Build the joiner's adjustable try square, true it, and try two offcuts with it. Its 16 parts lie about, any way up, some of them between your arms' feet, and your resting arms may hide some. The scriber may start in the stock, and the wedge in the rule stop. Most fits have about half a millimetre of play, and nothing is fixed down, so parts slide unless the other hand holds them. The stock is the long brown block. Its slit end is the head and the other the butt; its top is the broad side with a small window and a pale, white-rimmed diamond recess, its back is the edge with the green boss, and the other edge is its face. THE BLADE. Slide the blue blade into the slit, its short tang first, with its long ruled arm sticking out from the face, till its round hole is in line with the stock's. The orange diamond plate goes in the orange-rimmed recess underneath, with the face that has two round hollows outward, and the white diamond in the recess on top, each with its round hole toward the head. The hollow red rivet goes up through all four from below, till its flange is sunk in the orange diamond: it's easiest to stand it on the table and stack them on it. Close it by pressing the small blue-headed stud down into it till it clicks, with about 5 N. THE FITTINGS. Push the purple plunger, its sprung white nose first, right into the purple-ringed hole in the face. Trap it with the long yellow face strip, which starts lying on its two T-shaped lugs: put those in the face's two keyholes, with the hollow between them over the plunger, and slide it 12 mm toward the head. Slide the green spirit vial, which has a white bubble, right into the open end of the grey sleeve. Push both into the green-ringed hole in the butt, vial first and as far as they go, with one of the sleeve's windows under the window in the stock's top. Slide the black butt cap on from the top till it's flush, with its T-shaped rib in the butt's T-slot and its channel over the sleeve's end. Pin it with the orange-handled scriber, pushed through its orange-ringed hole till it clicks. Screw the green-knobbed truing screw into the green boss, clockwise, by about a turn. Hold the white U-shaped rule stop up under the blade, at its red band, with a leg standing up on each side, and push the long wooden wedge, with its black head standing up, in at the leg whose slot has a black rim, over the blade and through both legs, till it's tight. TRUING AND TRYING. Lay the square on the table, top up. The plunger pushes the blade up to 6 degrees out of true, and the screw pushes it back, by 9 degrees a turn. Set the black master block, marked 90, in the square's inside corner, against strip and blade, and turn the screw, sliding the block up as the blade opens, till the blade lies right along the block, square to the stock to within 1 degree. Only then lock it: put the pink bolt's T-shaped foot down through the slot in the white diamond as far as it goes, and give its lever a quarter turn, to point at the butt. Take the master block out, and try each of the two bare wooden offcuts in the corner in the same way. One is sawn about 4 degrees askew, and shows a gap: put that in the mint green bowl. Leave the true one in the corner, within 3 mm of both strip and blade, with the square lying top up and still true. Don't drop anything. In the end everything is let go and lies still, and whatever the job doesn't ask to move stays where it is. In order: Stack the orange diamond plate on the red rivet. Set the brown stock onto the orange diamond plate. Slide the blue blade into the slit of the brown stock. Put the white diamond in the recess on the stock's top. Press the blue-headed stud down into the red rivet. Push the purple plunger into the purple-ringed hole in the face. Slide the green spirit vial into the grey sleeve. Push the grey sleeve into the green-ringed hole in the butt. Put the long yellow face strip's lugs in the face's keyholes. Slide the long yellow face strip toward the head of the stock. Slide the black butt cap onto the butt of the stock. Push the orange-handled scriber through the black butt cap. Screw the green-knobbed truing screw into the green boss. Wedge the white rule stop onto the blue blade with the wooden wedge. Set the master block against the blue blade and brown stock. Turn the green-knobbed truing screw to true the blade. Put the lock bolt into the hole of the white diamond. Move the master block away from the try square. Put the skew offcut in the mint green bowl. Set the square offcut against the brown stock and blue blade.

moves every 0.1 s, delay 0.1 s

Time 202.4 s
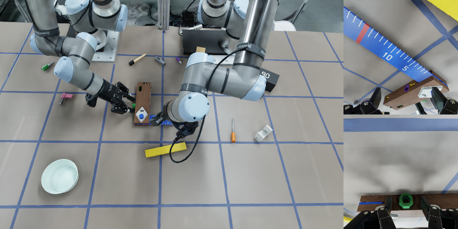C560 R466697375567575501499500600055 L496685366476586544424511436087

L489504599488508489500
L497506610486509489500
L506509617484509489500
L515511627481509489500
